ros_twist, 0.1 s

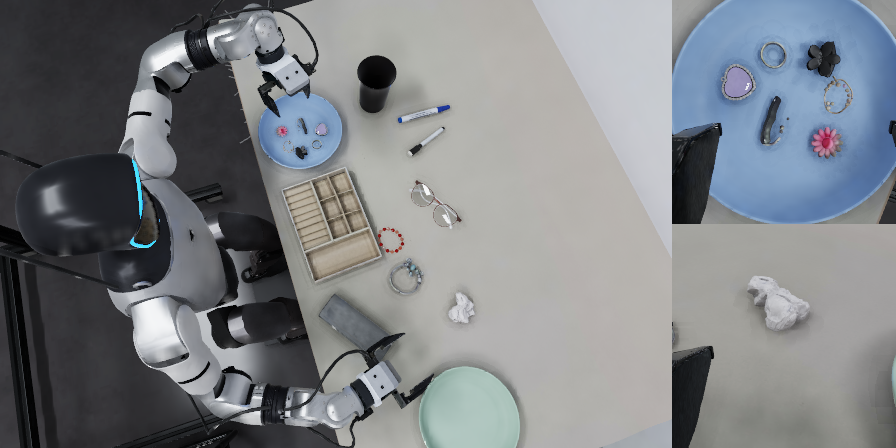R 373 -282 88, 94 29 -21, 32 -94 13, 83. L 272 258 144, 15 -38 -91, -93 -38 0, 69. Camera 241 -213 913, 7 25 -97, 97 -26 0

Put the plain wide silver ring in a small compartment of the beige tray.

right_twist: {linear: {x: 0.000, y: 0.000, z: 0.000}, angular: {x: 0.00, y: 0.00, z: 0.00}}
right_gripper: {position: 0.083}
left_twist: {linear: {x: 0.088, y: -0.058, z: -0.101}, angular: {x: 0.67, y: -0.10, z: -1.07}}
left_gripper: {position: 0.040}
